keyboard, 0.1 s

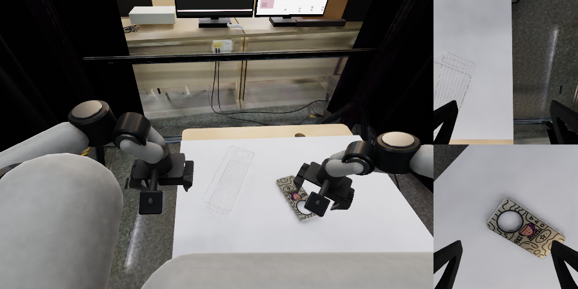R 276 526 309, 0 100 0, -81 0 59, 89. L -119 448 289, 2 100 2, -100 2 -2, 89. Base. Camera 665, 0 72 70, 100 0 0

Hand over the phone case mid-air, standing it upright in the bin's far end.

B 5 1 0.0
